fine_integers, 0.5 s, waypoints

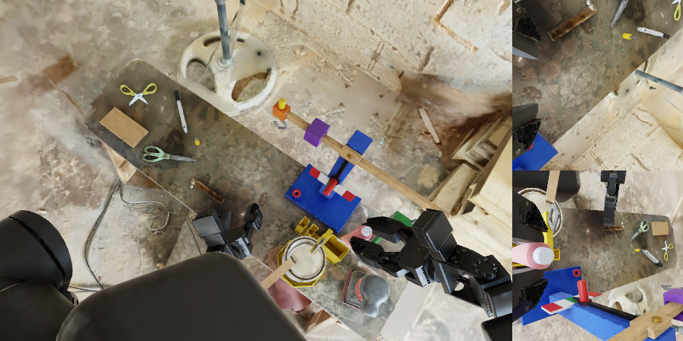R 385 -88 278, 6 70 -71, 99 -13 -5, 29. L 300 180 137, 67 37 -64, 69 -63 36, 53. Camera 148 18 995, 29 21 -93, 58 -81 0
38479,-8830,27790,-18975,-16219,-7250,2888,29982,18035,13686,-24989,-13517,-13295,5350

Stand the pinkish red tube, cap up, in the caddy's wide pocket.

38199,-8012,22585,-18821,-16525,-7626,0,30601,20654,10878,-23554,-16541,-9711,5444
